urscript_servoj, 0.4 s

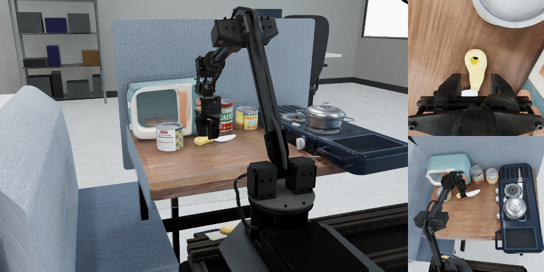R joints 1 32 -12 1 70 67, 402 7 22, -2 -2 -100, 91 40 -2, 39. Camera -432 226 290, 92 -23 -30, -24 -97 0
servoj([0.0200, 0.5651, -0.2121, 0.0112, 1.2152, 1.1638])
rq_move(79)

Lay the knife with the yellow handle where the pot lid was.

servoj([0.0172, 0.5696, -0.1937, 0.0200, 1.1909, 1.1575])
rq_move(255)
